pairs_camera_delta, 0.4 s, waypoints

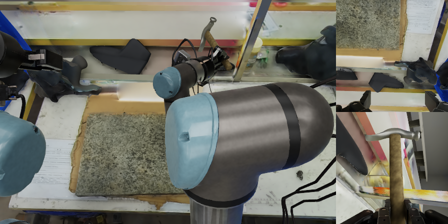R 191 -178 873, 65 -34 68, 32 -69 -65, 25. L -280 -94 544, 1 1 100, -100 2 1, 87. Camera 859, 0 -52 -85

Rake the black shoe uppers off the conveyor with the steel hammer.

R: position x=+54 y=+149 z=-48 rotation rx=-2.8 ry=-4.0 rz=+7.5 grip=-25 | L: grip=+1
